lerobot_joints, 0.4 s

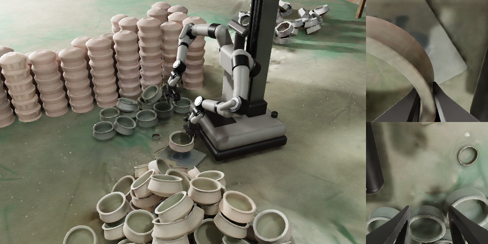R joints -65 61 -85 -125 6 53 -46, 327 -176 237, 1 0 -100, 100 -1 1, 44. L joints -39 46 -81 -122 -8 67 -37, 296 93 130, 4 -2 -100, -100 1 -4, 13. Camera 898 1551 1334, -29 -77 -56, -94 35 0
{"right_j1.pos": -64.5, "right_j2.pos": 61.2, "right_j3.pos": -85.3, "right_j4.pos": -125.5, "right_j5.pos": 6.2, "right_j6.pos": 53.3, "right_j7.pos": -46.4, "right_grip.pos": 49, "left_j1.pos": -39.2, "left_j2.pos": 45.6, "left_j3.pos": -81.4, "left_j4.pos": -121.9, "left_j5.pos": -7.9, "left_j6.pos": 66.9, "left_j7.pos": -37.5, "left_grip.pos": 15}

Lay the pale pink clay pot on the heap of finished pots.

{"right_j1.pos": -64.5, "right_j2.pos": 61.2, "right_j3.pos": -85.3, "right_j4.pos": -125.5, "right_j5.pos": 6.2, "right_j6.pos": 53.3, "right_j7.pos": -46.4, "right_grip.pos": 50, "left_j1.pos": -46.3, "left_j2.pos": 51.1, "left_j3.pos": -84.7, "left_j4.pos": -126.2, "left_j5.pos": -7.6, "left_j6.pos": 68.3, "left_j7.pos": -41.0, "left_grip.pos": 0}
